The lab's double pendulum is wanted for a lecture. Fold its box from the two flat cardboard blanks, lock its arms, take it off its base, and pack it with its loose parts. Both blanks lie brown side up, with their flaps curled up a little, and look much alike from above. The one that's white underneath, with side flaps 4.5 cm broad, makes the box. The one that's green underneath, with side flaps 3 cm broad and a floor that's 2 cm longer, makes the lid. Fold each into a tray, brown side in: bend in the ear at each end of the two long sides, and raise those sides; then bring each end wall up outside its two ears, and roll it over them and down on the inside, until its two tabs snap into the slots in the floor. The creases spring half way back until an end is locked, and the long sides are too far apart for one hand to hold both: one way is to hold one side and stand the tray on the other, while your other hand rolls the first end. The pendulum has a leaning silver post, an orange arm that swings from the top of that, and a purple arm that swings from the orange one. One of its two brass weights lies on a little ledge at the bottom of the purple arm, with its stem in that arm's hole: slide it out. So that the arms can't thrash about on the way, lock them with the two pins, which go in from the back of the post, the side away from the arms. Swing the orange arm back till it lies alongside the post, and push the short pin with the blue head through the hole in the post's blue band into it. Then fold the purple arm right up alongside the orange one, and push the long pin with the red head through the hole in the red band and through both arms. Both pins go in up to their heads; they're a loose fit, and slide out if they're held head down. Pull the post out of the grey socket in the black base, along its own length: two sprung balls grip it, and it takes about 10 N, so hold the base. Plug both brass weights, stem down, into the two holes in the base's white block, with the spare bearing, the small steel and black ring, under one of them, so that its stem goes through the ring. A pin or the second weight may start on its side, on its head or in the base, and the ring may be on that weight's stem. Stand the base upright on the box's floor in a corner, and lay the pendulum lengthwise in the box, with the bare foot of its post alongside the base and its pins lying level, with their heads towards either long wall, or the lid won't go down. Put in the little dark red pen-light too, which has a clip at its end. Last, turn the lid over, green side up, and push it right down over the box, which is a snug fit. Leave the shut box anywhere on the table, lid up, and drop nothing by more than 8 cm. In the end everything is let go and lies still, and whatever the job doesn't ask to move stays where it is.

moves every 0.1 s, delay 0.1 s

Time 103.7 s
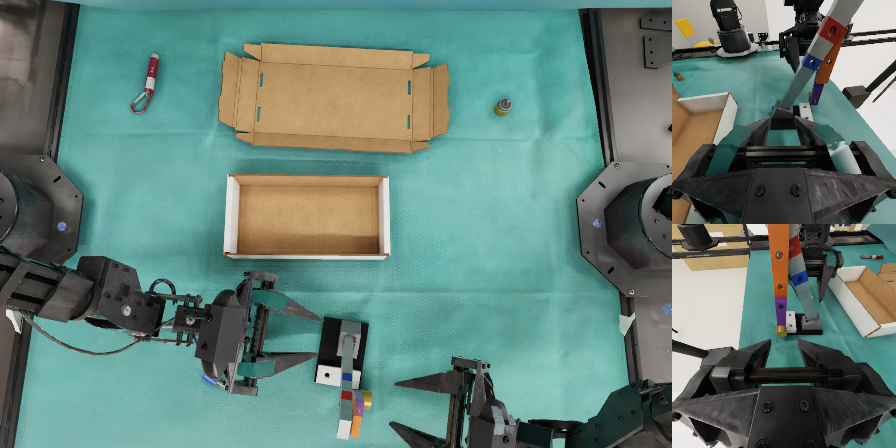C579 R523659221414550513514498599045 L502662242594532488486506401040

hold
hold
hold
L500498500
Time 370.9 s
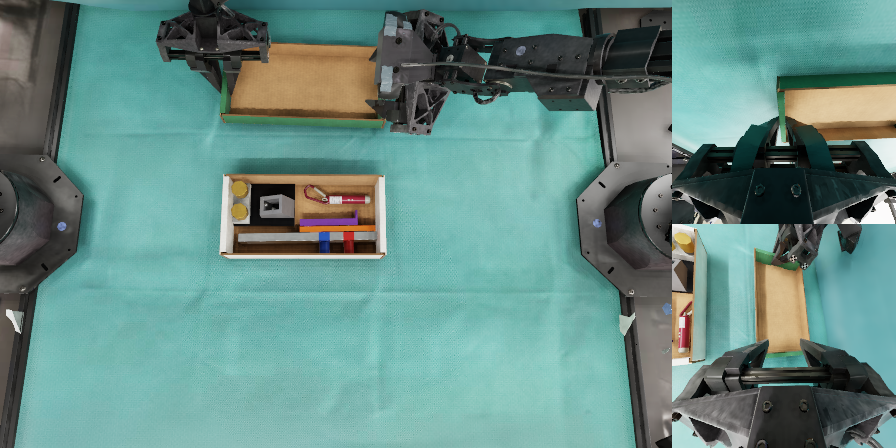C579 R517653334431566531507464593054 L461670337503597475600497498008

R537482492497490527500
R536483490490489526500 L496485500505500500493
R535484487485489526500 L492471499510500500493
R534489486478488524500 L493469497519501499493
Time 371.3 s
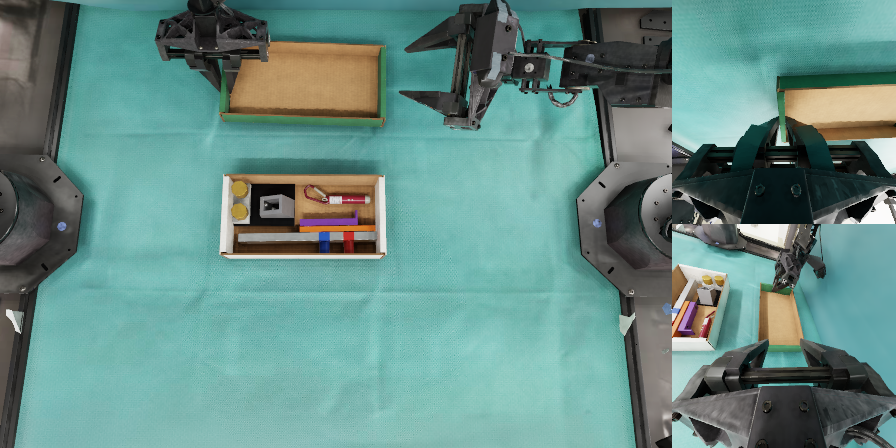C579 R528645333410540518508476597054 L461667338503598479600497499008

R533493485474487522500 L496477493524501499493
R522500486481490513500 L500485492528502499493
R512503489490494505500 L501489492530502500493
R504506488495497500500 L501490494531502500493
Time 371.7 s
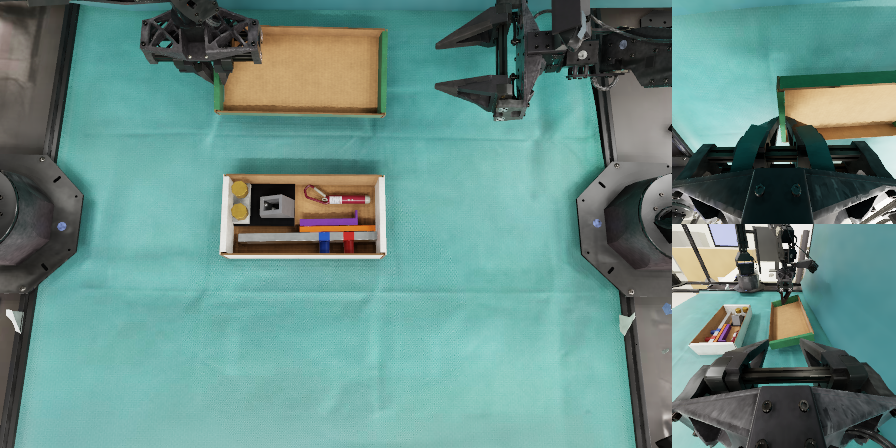C579 R536640332403523502501497600054 L461660337503599511600497499008

R502507490497498499500 L501490494531503500493
R502507492497499498500 L500490496531503500493
R503507493497500498500 L500490496531504501493
R502505494 L501490496531504501493
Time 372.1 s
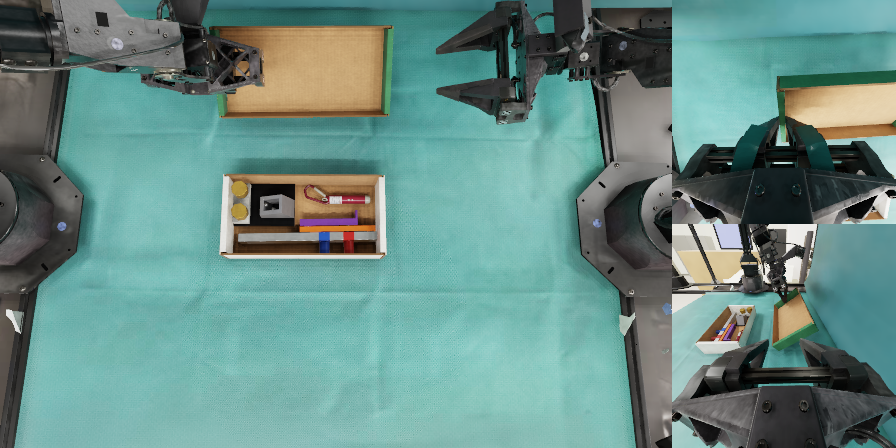C579 R536641331403524501500498600054 L462657335503591542600497500008

R501503496 L500490496531504502493
R500501498 L499490496532503502493
L499491496532503503493
L499493496532502504493
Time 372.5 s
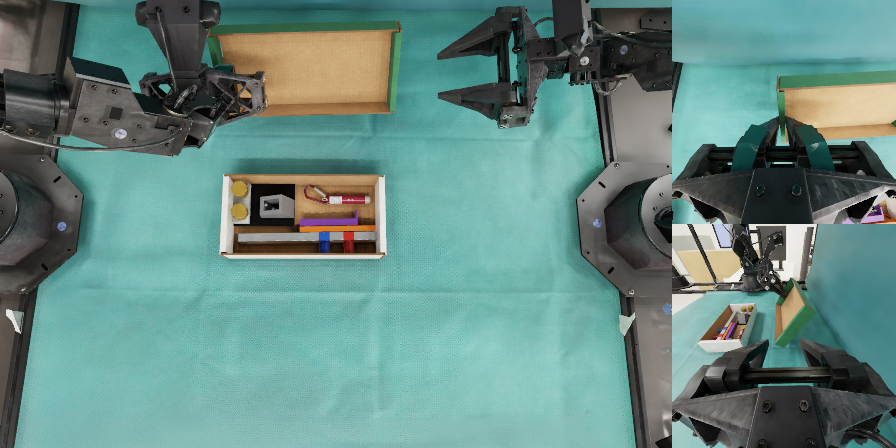C579 R537642330403525500500499600054 L463653334505570571600495498008

L499493496532502504493
L499492496532502504493
L499491495533502504493
L498494497522501504493
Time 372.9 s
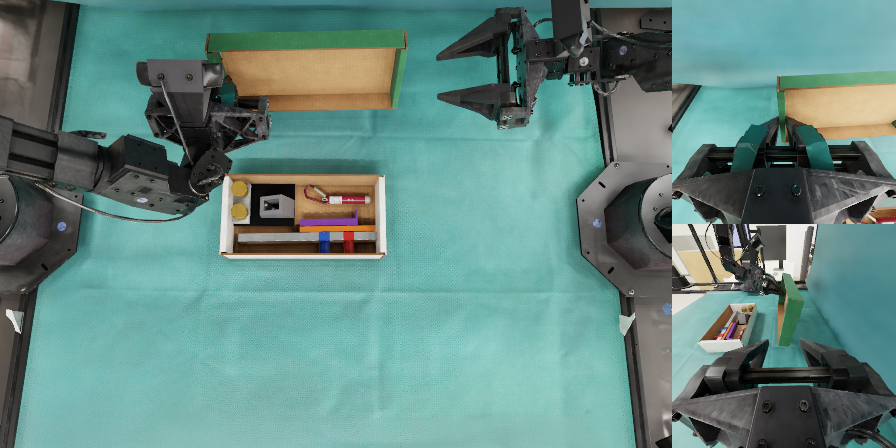C579 R537642330403525500500500600054 L464649332503535593600497497008

L497497499511501503493
L496500501504501502493
L496500501503501502493
L495501501502500503493
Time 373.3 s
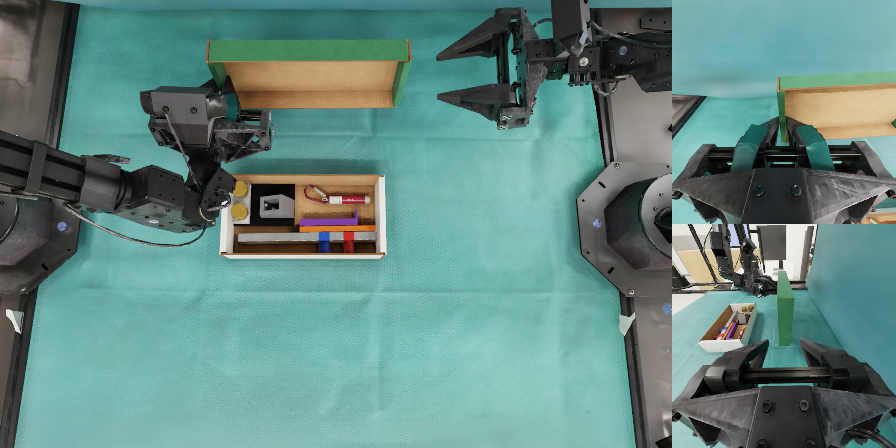C579 R537642330403525500500500600054 L465648331504528596600498496008

L495501501502500503493
L496501501
L497501501
hold
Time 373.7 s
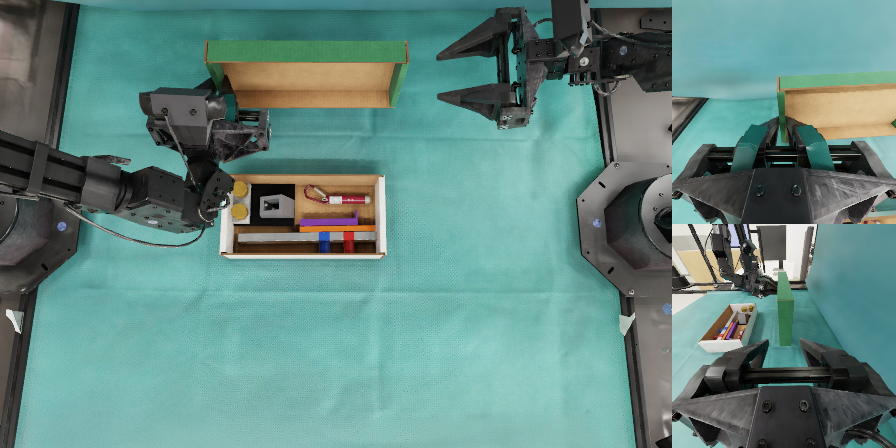C579 R537642330403525500500500600054 L464649331503527596600500496008

hold
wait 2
R490503501499499500500
R479505502498499500500
R473507503497499501500
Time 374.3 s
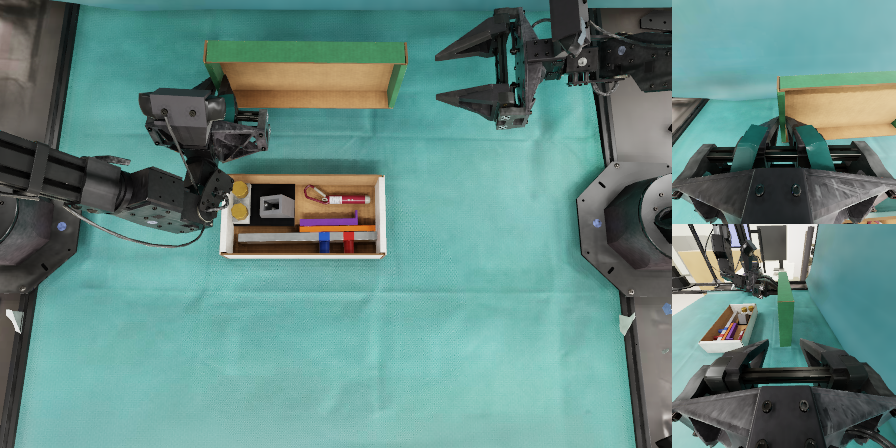C579 R534643329403525499499501600054 L464649332503526596600501496008

R474507504
R479505506
R482504506499500500500
R485503505
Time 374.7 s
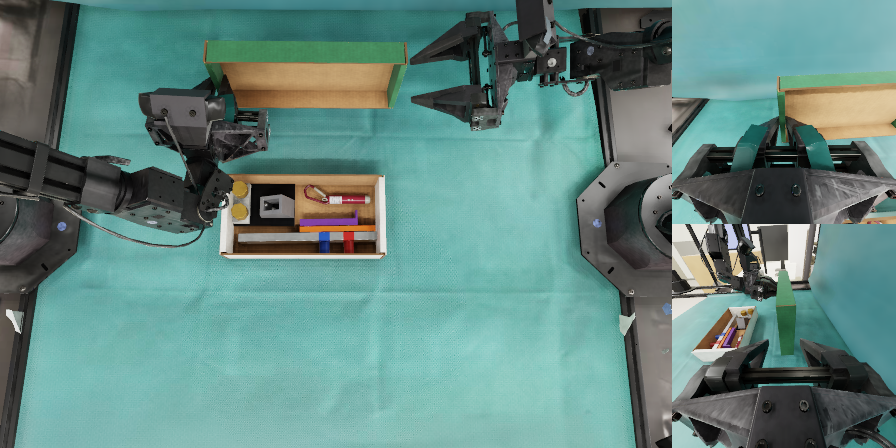C579 R527645330403524498499503600054 L464649332503526596600501496008

R487504504
R489502504
R491502504
R491501505
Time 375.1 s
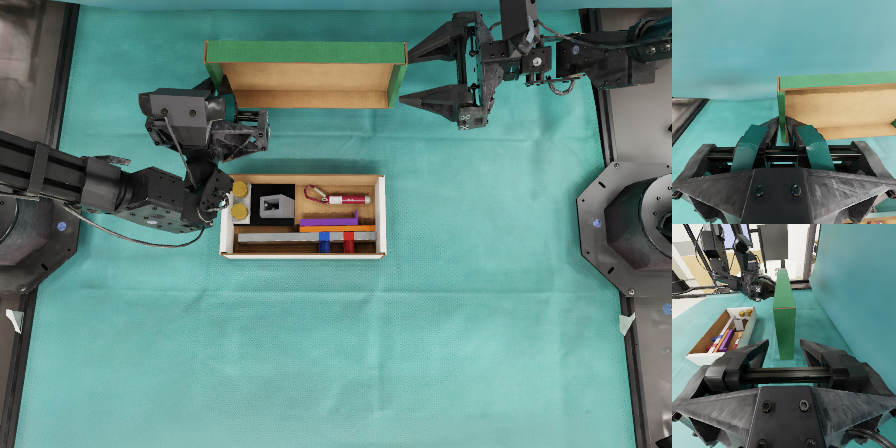C579 R523646330403525498499504600054 L464649332503526596600501496008

R490502504
R491502503
R494501503
R496500503
